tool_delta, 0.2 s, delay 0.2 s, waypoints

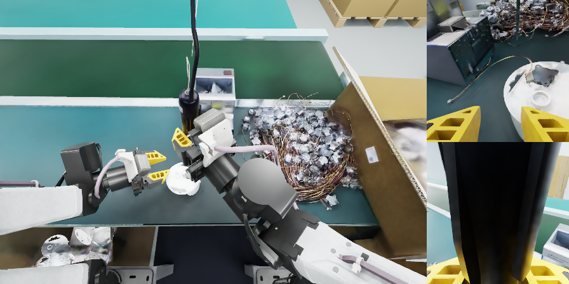R -48 307 209, -62 -4 79, 79 0 62, 26. L -132 479 210, 88 25 41, 38 17 -91, 32. Camera 555, 1 86 51, 100 -1 0

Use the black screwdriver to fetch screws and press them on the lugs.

R474495497502493499474 L488505500500496497501
